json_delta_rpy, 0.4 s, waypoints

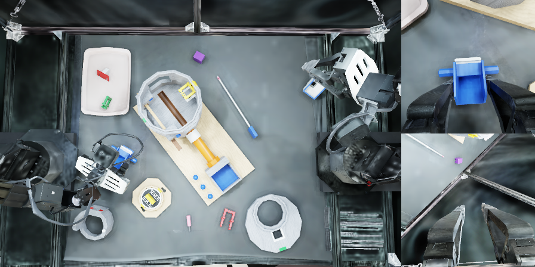R 179 -220 350, 39 57 -72, 26 68 68, 24. L 11 238 30, 48 -29 -83, -51 -86 0, 40. Camera 7 6 846, 10 -2 -99, 0 -100 2

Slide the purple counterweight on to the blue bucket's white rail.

{"right": {"position": {"x": 0.0, "y": 0.0, "z": 0.1}, "grip": 0.41}, "left": {"position": {"x": 2.3, "y": 0.0, "z": -0.2}, "rotation": {"roll": 0.0, "pitch": 0.1, "yaw": 0.7}, "grip": 0.00}}
